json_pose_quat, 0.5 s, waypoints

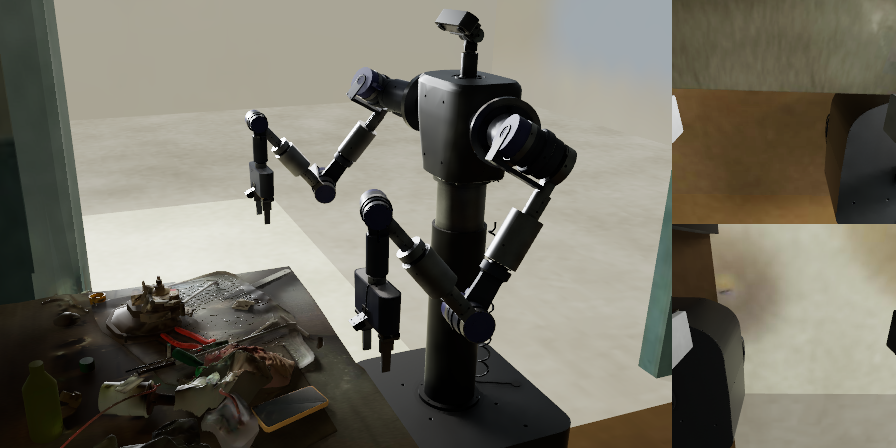R 414 -475 106, -1 -1 -100, 2 -100 1, 90. L 413 490 113, 0 2 -100, 1 -100 -2, 90. Camera 929 1680 879, -32 -88 -34, -94 34 0
{"right": {"position": [0.414, -0.475, 0.106], "rotation": [0.004, 1.000, 0.012, -0.005], "gripper": 0.090}, "left": {"position": [0.413, 0.490, 0.113], "rotation": [0.011, -1.000, -0.005, 0.000], "gripper": 0.090}}

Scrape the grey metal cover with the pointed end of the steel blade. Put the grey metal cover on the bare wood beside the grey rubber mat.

{"right": {"position": [0.453, -0.301, 0.049], "rotation": [-0.010, 0.986, 0.165, -0.018]}}
